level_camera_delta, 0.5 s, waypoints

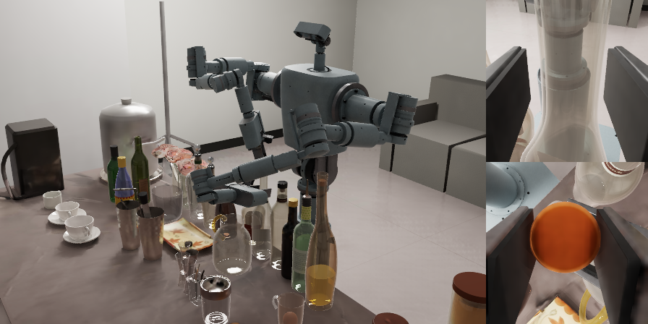R 67 626 1669, 27 96 -6, -18 -1 -98, 30. L 65 712 1664, 56 26 78, 81 0 -58, 39. Camera 958, 0 34 94, 100 0 0

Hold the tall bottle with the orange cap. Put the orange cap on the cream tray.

R453496533497521487483 L470493472496494502524
